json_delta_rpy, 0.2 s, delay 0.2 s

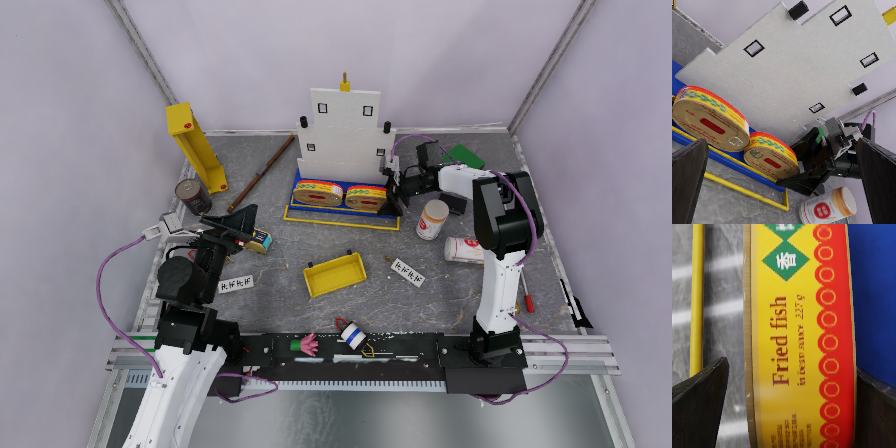R 418 -88 42, 8 86 -50, 98 -15 -11, 63. L 245 243 269, 99 -14 7, -14 -60 79, 84. Camera -108 16 857, 49 3 -87, 1 -100 -3

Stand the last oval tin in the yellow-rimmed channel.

{"right": {"position": {"x": -0.1, "y": -11.6, "z": 20.9}, "rotation": {"roll": 0.4, "pitch": -0.1, "yaw": -0.1}, "grip": 0.79}}
